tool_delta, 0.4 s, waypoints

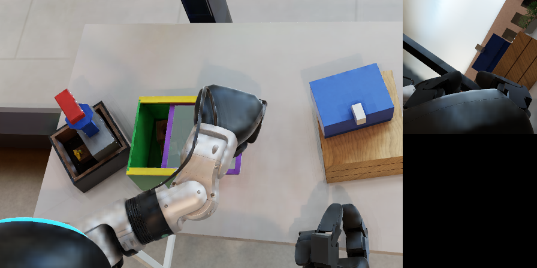R 11 762 236, 12 -39 91, 50 82 28, 20, tips -20 74 128, -20 99 122, -51 43 53. L -115 760 346, 1 100 0, 55 0 84, 0, tips 18 80 120, 12 81 120, 47 33 51. Camera 854, -20 88 42, 97 23 0

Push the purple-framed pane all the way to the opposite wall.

R500500500500500500507t500500500 L485511504501500503500t500500500
